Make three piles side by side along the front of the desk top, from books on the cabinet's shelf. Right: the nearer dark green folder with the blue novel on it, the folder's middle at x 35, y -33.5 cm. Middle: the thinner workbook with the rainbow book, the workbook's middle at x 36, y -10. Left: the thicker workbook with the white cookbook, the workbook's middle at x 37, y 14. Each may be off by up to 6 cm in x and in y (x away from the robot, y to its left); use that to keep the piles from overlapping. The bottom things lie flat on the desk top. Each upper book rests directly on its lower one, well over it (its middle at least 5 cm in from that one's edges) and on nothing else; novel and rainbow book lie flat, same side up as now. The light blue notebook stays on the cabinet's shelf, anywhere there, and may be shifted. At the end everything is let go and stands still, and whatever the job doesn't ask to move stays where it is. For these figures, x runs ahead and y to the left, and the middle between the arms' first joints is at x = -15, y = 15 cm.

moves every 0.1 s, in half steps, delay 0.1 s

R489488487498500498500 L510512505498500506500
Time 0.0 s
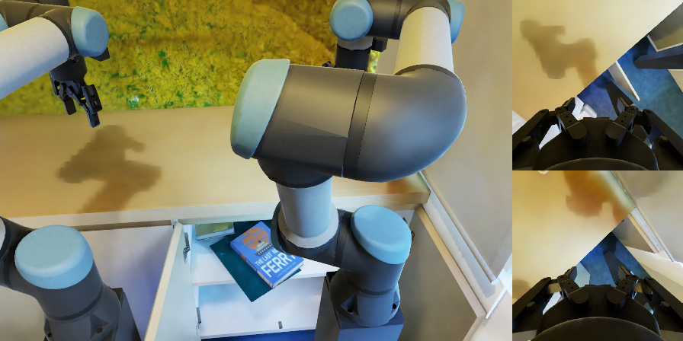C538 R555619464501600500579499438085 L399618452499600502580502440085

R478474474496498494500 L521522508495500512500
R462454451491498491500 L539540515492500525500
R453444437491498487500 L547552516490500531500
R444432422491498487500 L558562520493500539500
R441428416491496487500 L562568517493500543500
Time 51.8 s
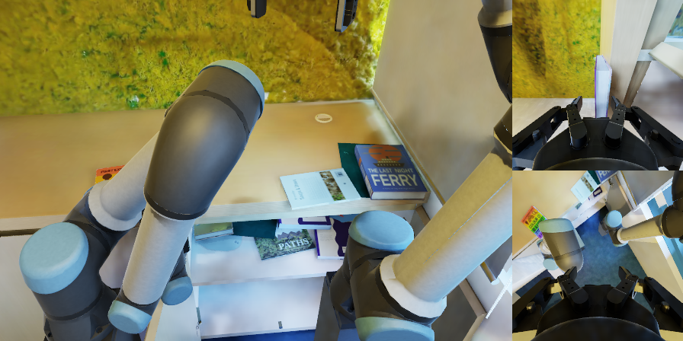C538 R511533354500600500587500451085 L421688449452499588499600501058

L536500447498496498500
L560494469500506500500
L582492492502514502500
L607500512504522504500
L622512515504524502500
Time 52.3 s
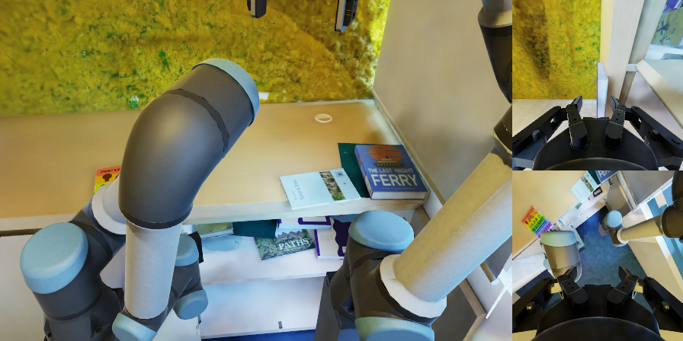C538 R511533354500600500587500451085 L434687442455498589498600502058

L624536520502524502500
L618552523502522502500
L606572526500518502500
L600580526500518500500
L593588531500518502500
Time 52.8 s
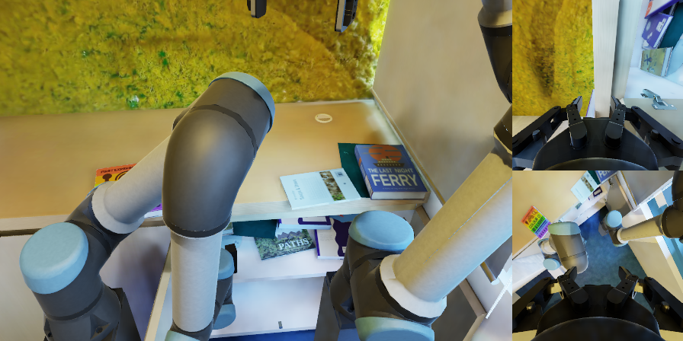C538 R511533354500600500587500451085 L460697447471496596498600504058

L591590531500518502500
L585594535498516502500
L583594538498516500500
L580594544496518500500
L578594548496518500500
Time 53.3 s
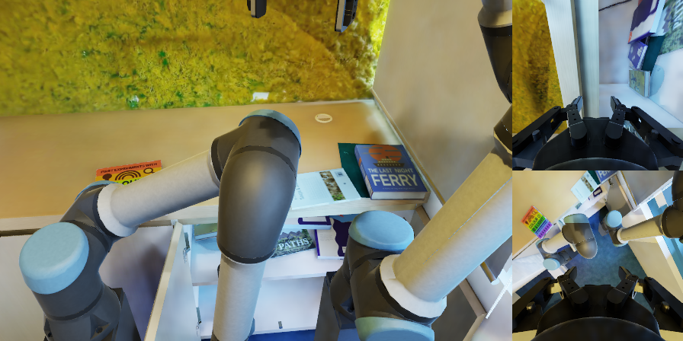C538 R511533354500600500587500451085 L481718454485496599497600503058

L573592557494518500500
L571590565494518500500
L568584575494518500500
L566582579492518501500
L563580585490518501500
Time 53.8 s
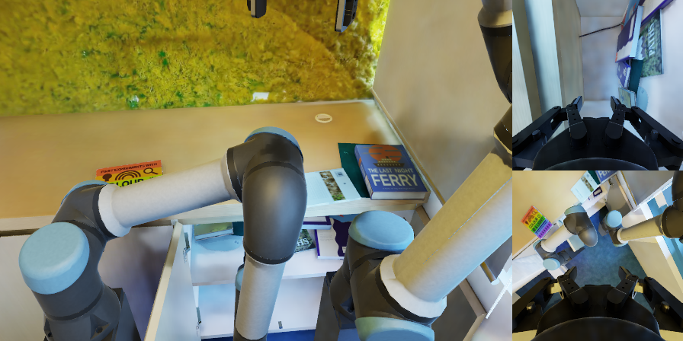C538 R511533354500600500587500451085 L497739469499500600497600500058

L563580589488518501500
L566582599488520501500
L561572592490518501500
L559572594488518501500
L559570592488518501500
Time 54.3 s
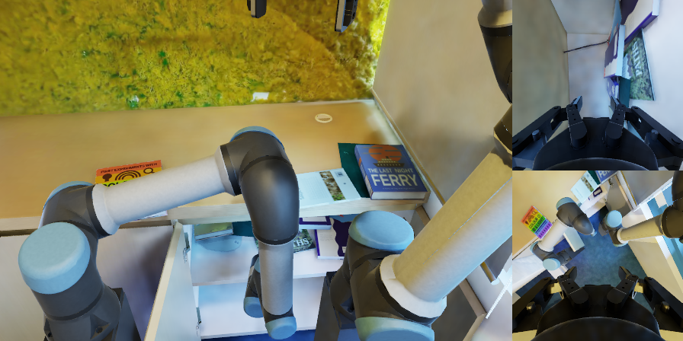C538 R511533354500600500587500451085 L512756489514509599496600492058

L561570594488518501500
L563568593488518499500
L563564587488516501500
L561558582488514501500
L549546564490512501500
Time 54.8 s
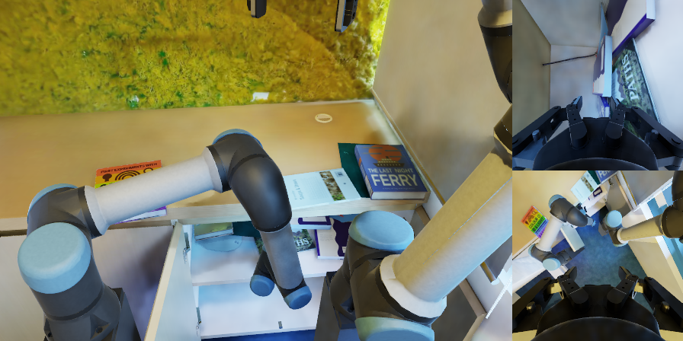C538 R511533354500600500587500451085 L526771510527518594494598483058

L536536551492510501500
L518518525496506500500
L507508510
hold
hold
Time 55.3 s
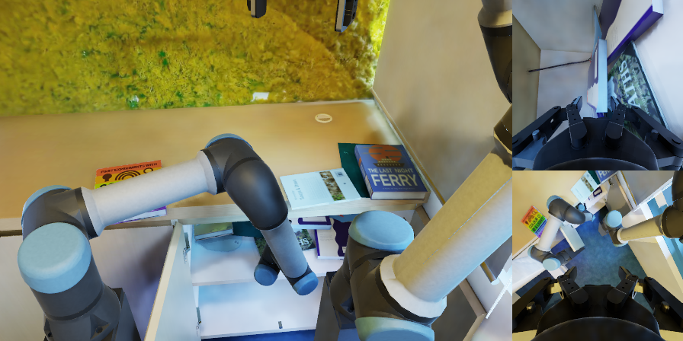C538 R511533354500600500587500451085 L532777518532522592493597479058

hold
L504508504494498502500
L509514509490498505500
L513518517488498505500
L512518519488498505500
L512516521486496505500
L512516523486496505500
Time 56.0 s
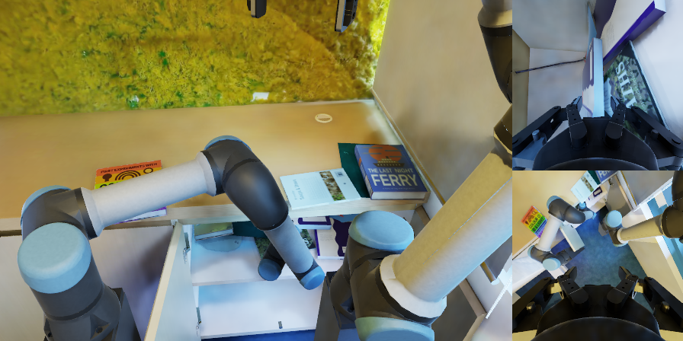C538 R511533354500600500587500451085 L535780521530530590490595471058

L512512527490496503500
L510510529492498503500
L510506527494498502500
L510504529
L510502529
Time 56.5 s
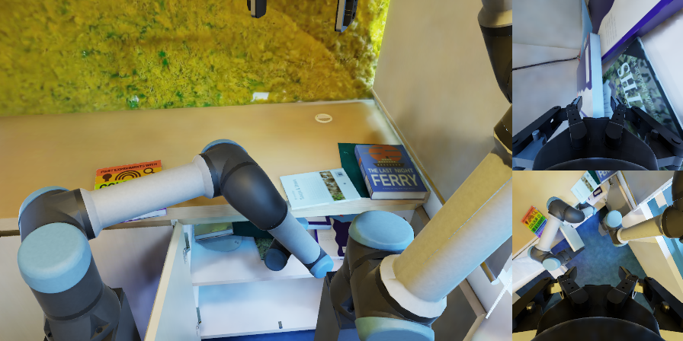C538 R511533354500600500587500451085 L537782527527538589488593464058

L509500533
L506500526
L506500526
L508500527
L508500527
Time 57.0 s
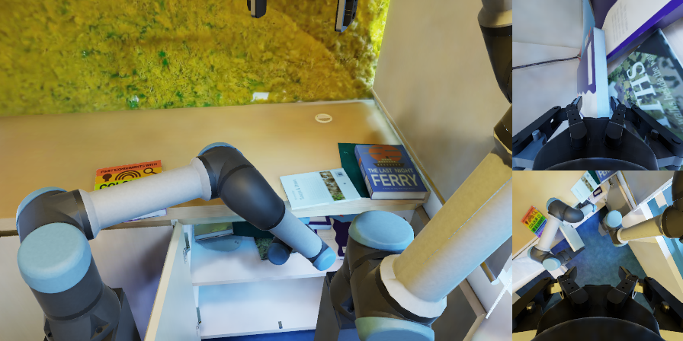C538 R511533354500600500587500451085 L539782533527538589488593464058

L505500516
L500502506
L500492500504500498500
L500484500508500497500
L500474498512500497500
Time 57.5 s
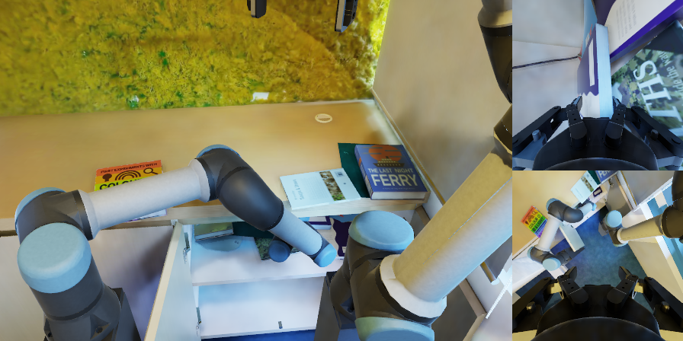C538 R511533354500600500587500451085 L539782536527537589489593465058

L502470500512500497500
L504474498512500495460
L504480498510500495460
L506482498510500495460
L506480498510500497460
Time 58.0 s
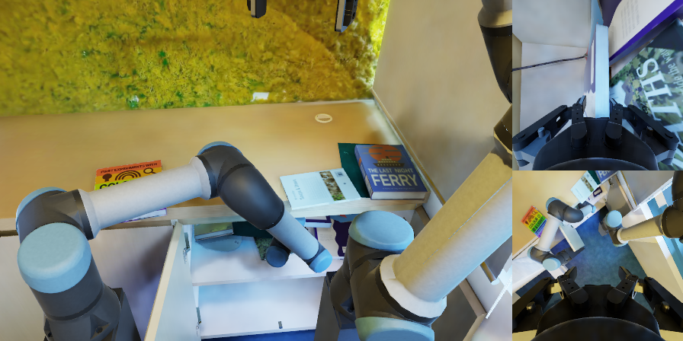C538 R511533354500600500587500451085 L538780534528529592491596472035

L508478497512500497471
L506478498512500495471
L508478497512500495472
L508480497510500495490
L508478497510500495490
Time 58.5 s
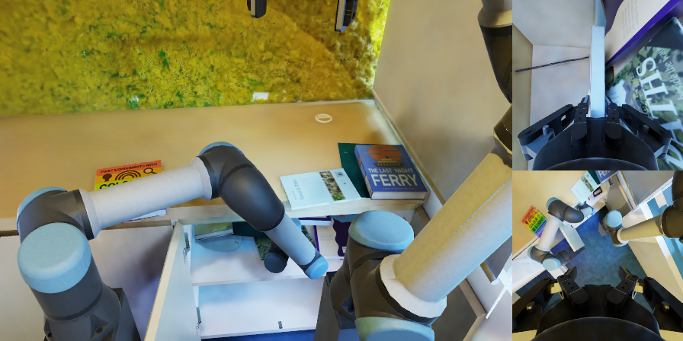C538 R511533354500600500587500451085 L538778533528522593492598480027

L506480498510500495490
L506482500508500495490
L508484501
L508486499506502498490
L508484497508502497490
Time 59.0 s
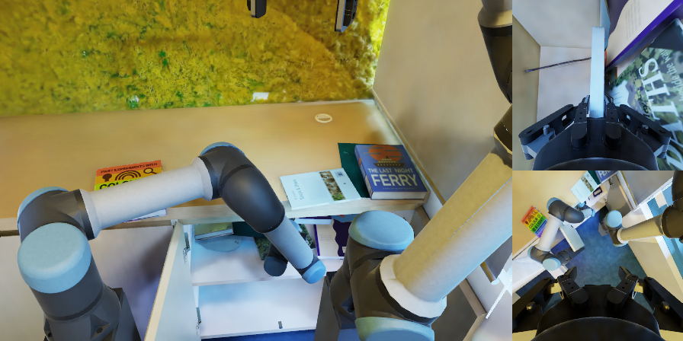C538 R511533354500600500587500451085 L538777532529516594494599485026

L508480495514504495490
L508478495513502493490
L506476494515504493490
L503478492514502495490
L501478490516502495490
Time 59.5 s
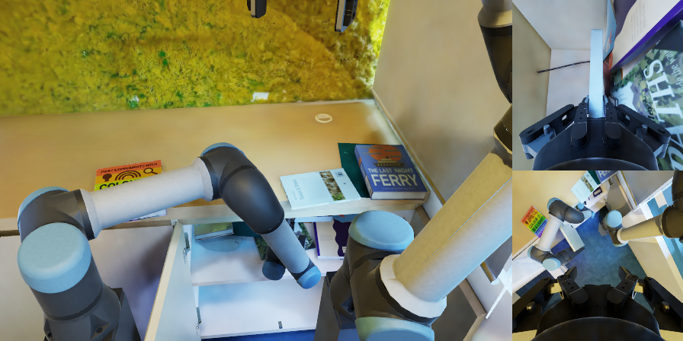C538 R511533354500600500587500451085 L538774531531507595497600494024

L501476492516502495490
L501474492515502493490
L501474490515502493490
L502480494510500495490
L504488498
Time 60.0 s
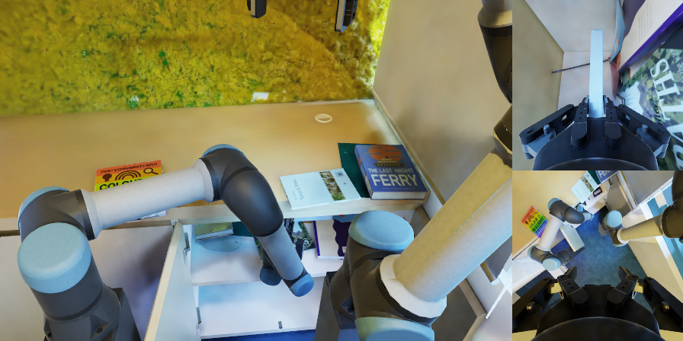C538 R511533354500600500587500451085 L537770529532495595501600505024

L506492502
L508488501
L508488501
L508488501
L508488503
L506490504
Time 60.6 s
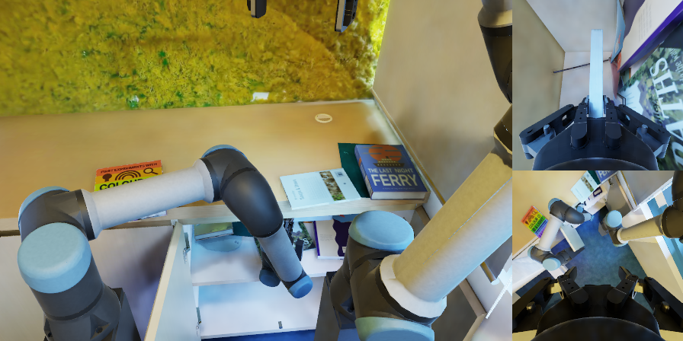C538 R511533354500600500587500451085 L537770528532494595501600506025

L506492502
L504492502
L504494502
L502496502
hold
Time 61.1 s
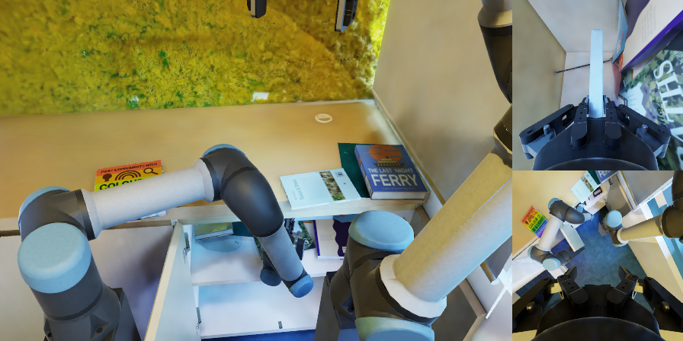C538 R511533354500600500587500451085 L538769529532494594501600506025

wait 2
L495498486
L492496473500498500490
L486494451500496500490
L483494441500494500490
L478492423500492500490
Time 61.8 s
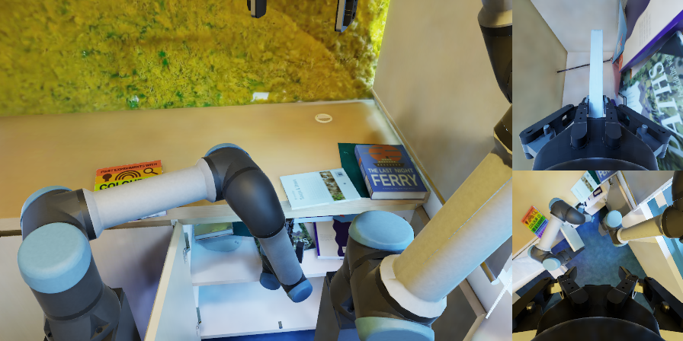C538 R511533354500600500587500451085 L536768523531494595501600506025

L475488416500492500490
L472484400498492500490
L470482394496490500490
L469480388496490502490
L469480390496488502490
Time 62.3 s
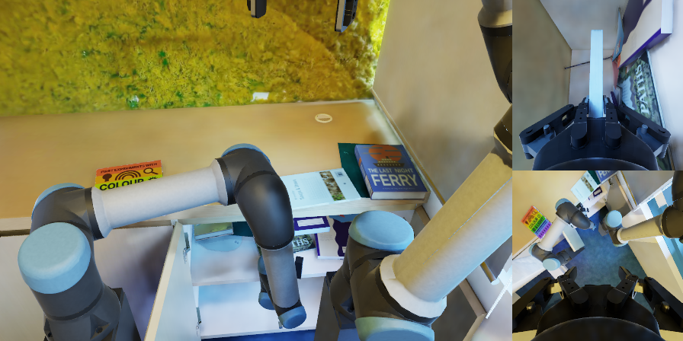C538 R511533354500600500587500451085 L530765502524495597501600505024

L469478390494490502490
L469476390494488500490
L467474388494490500490
L467474388496488502490
L465472390496490502490
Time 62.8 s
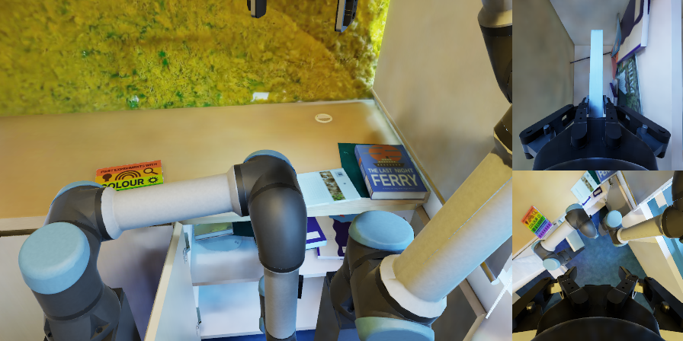C538 R511533354500600500587500451085 L524759477515499599500600501025

L466470392496490502490
L464468393498492502490
L464466393500492502490
L460464395502492502490
L460462397502492502490
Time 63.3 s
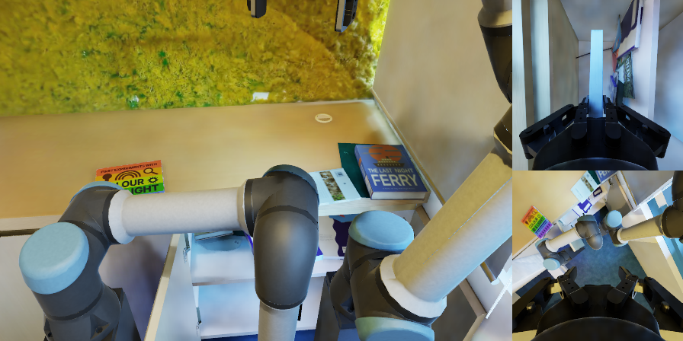C538 R511533354500600500587500451085 L517752453508500600500600500025

L460460397502494504490
L460458397504494504490
L458456399504496504490
L458454401504496504490
L458452401
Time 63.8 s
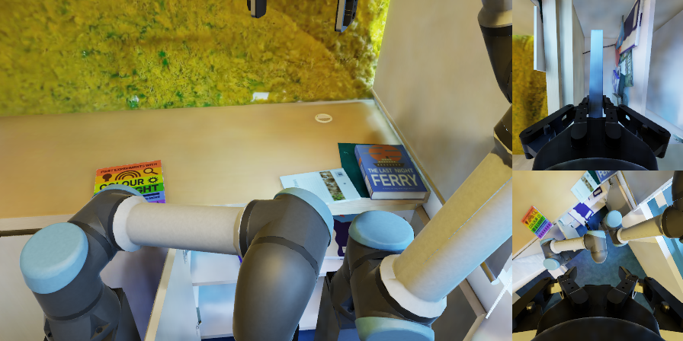C538 R511533354500600500587500451085 L510742428504498600501600502025

L458452401504496504490
L458448403
L459446407
L459438411502502504490
L461434413504504504490
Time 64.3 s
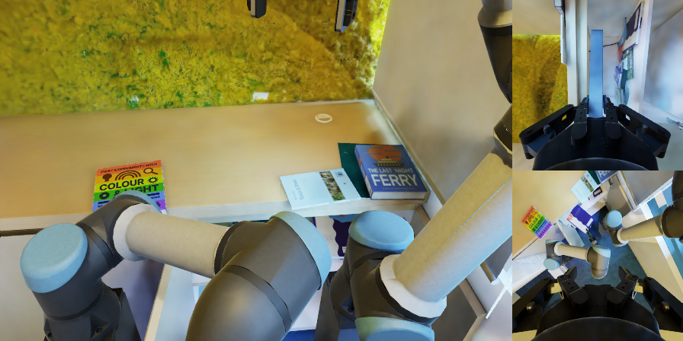C538 R511533354500600500587500451085 L503731405502498600501600502025

L464422421506508504490
L466414428510512503490
L472398450514516503490
L477390464516518501490
L480382498518518501490
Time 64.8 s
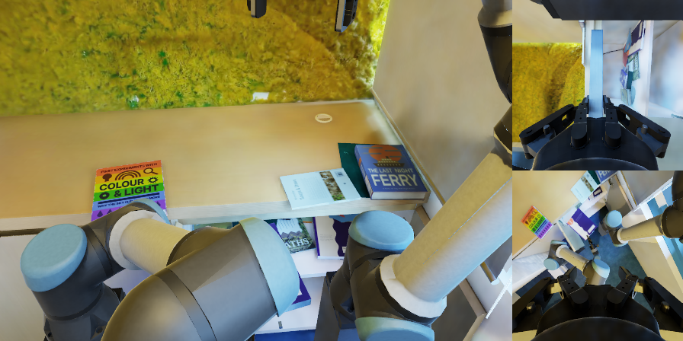C538 R511533354500600500587500451085 L497713388511494599501600506025

L479382518518516501490
L474396558516510503490
L472412578512504503490
L466436603506500504490
L462448609502496504490
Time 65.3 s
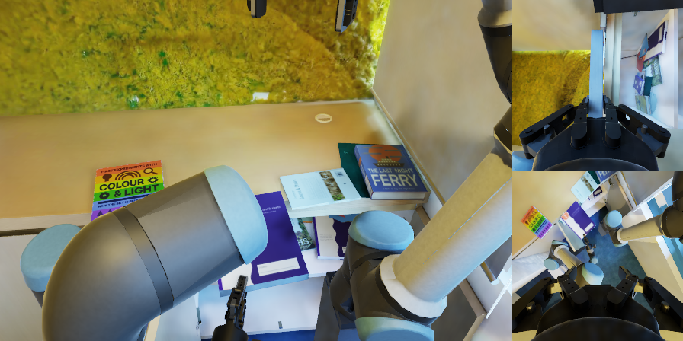C538 R511533354500600500587500451085 L493692395519485597503599514025

L459464616500496504490
L457468616500494504490
L453474614
L451476612500496502490
L444480611
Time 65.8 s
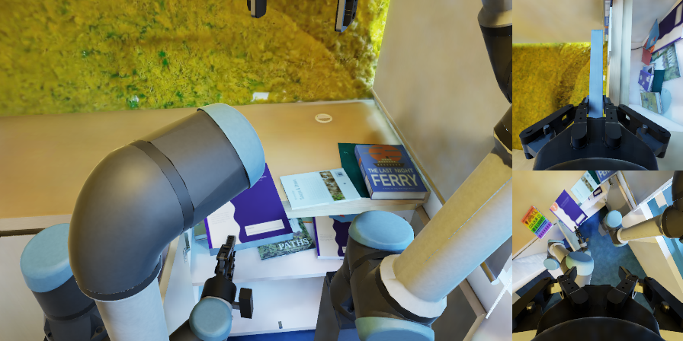C538 R511533354500600500587500451085 L485685420517487598503599512025

L440480609500498504490
L436482603500500504490
L434482599498500504490
L432486586498500504490
L434488575496500506490
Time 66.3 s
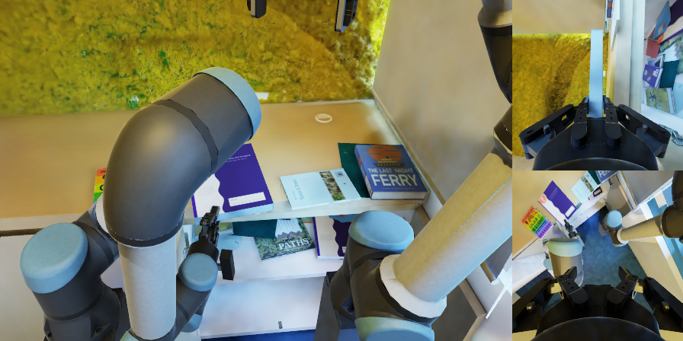C538 R511533354500600500587500451085 L473681442516490598503599510025

L442492559496502506490
L448494550496502506490
L462504531496502504490
L473510520
L485516511498500506490
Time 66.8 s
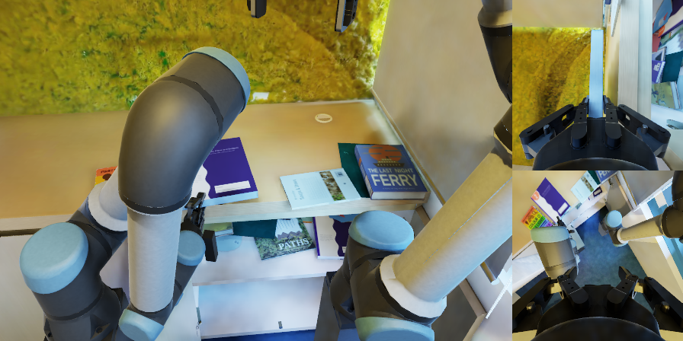C538 R511533354500600500587500451085 L464681453518494598503600505025

L487518509498498506490
L489516507498498506490
L487512507498498506490
L487510507500500506490
L486510505501500508490
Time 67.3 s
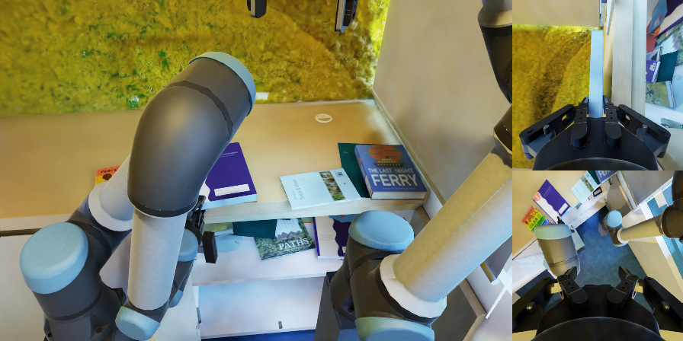C538 R511533354500600500587500451085 L463685454518497598503600503025

L488508503500500506490
L488506503500498506490
L488506503
L488506505500500506490
L490506503498500506490
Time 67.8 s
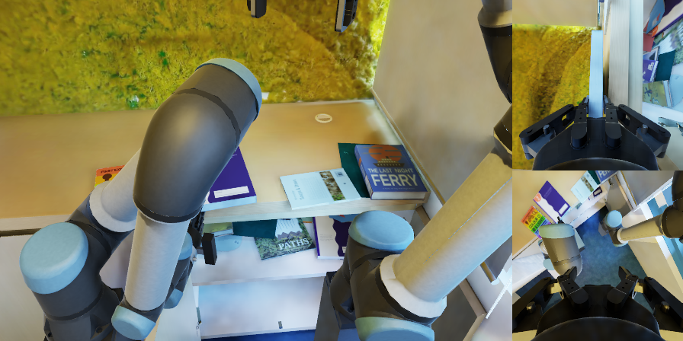C538 R511533354500600500587500451085 L463687455518498598503600502025

L490504503498500506490
L490502503501498508490
L488502503500500506490
L488502503500500506490
L488500503
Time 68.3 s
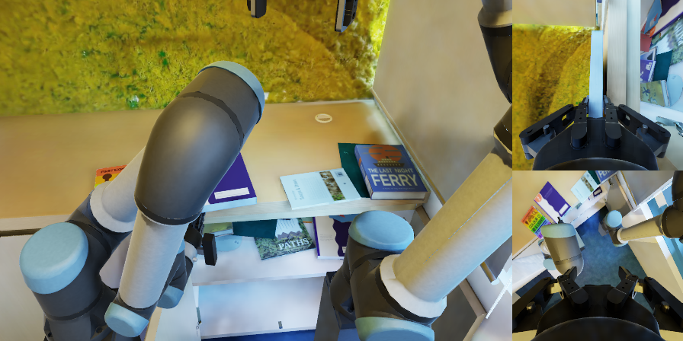C538 R511533354500600500587500451085 L463688455518499598502600500025

L490500503502498506535
L494500502502500504535
L498500502500500502535
L500500500500500500527
L500500500500500500514
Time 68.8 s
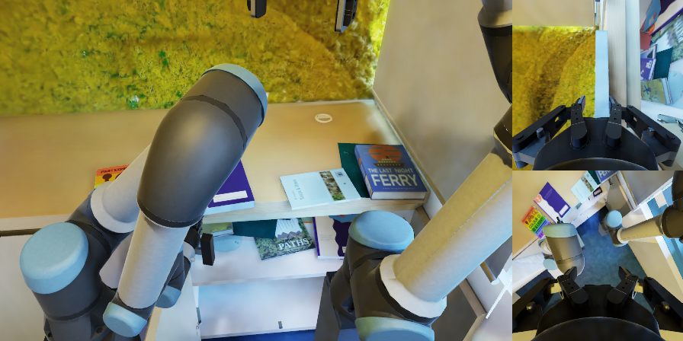C538 R511533354500600500587500451085 L462687455518499598499600501052

hold
hold
hold
hold
hold
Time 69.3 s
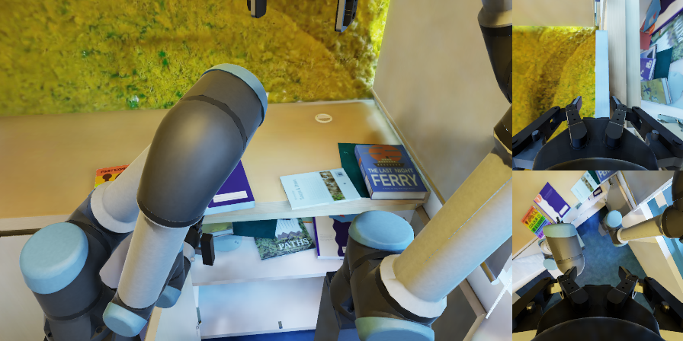C538 R511533354500600500587500451085 L462687455518499598500600501060

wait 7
L503502488
L508502477500498500500
L516502451498498500500
L523502432498496500500
L536502443498502502483
L542504469498508502483
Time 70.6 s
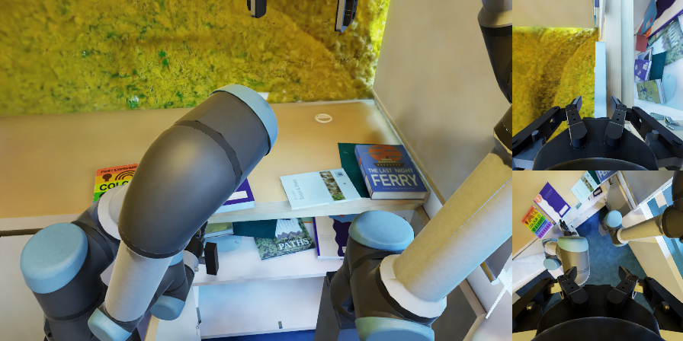C538 R511533354500600500587500451085 L465688446517500599500600500059

L566506499498520500483
L585510507500528500500
L604510518500536500500
L610510518500540500500
L612508517498540500500
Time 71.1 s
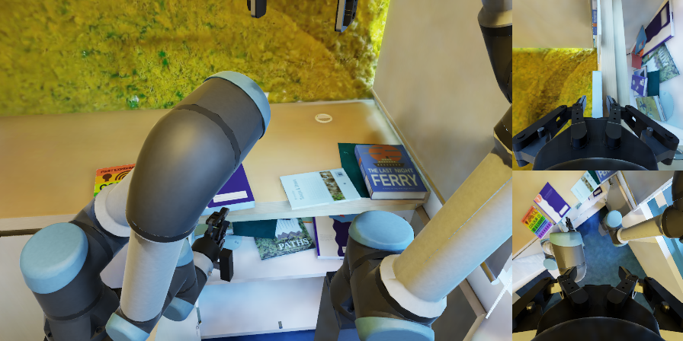C538 R511533354500600500587500451085 L483690446535500594499600500042

L610508518498540500500
L608506516500540498500
L608504516500540498500
L599502514500538500500
L591500515500538500500
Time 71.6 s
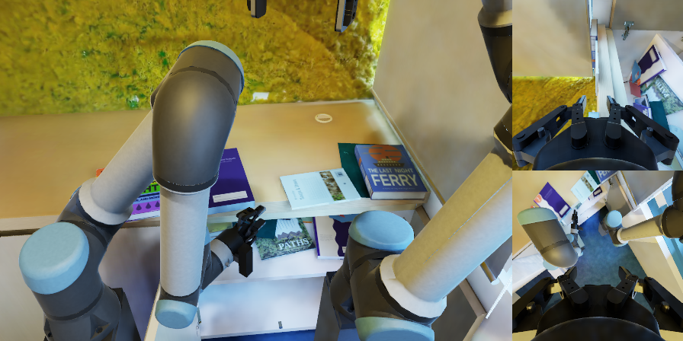C538 R511533354500600500587500451085 L508692449563501577499600500042

L571498511500530500500
L559498507500524498500
L530496504500512498500
L514496503
hold
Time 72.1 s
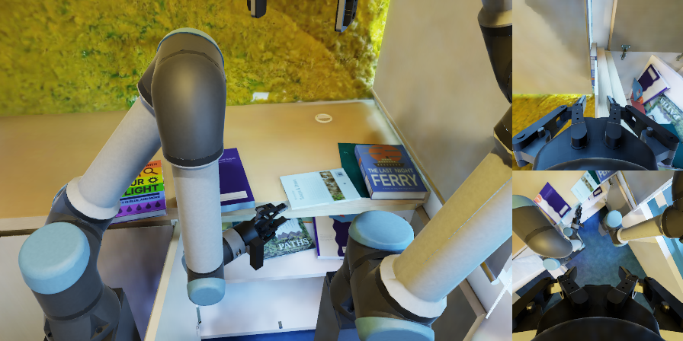C538 R511533354500600500587500451085 L521692451577501564499600500042

hold
hold
L515496513
L532494524
L547492532
L549492534
